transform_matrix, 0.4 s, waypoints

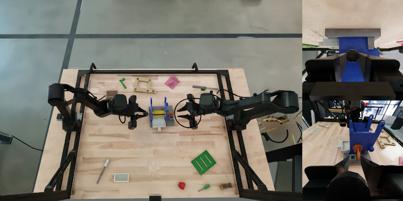R 47 -137 92, 1 87 -50, 100 0 3, 26. L 58 58 63, 3 -89 -46, 100 4 0, 22. Camera -302 28 1027, 42 -1 -91, 0 -100 1
right matrix: -0.027 1.000 0.014 0.047 0.497 0.001 0.868 -0.137 0.867 0.030 -0.497 0.092; gripper: 0.026
left matrix: -0.020 0.999 0.031 0.058 0.461 0.037 -0.886 0.058 -0.887 -0.003 -0.462 0.063; gripper: 0.022

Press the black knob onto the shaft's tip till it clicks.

right matrix: -0.028 1.000 -0.013 0.055 0.496 0.026 0.868 -0.136 0.868 0.018 -0.497 0.087; gripper: 0.027
left matrix: -0.019 0.999 0.036 0.058 0.473 0.041 -0.880 0.058 -0.881 0.001 -0.474 0.064; gripper: 0.000
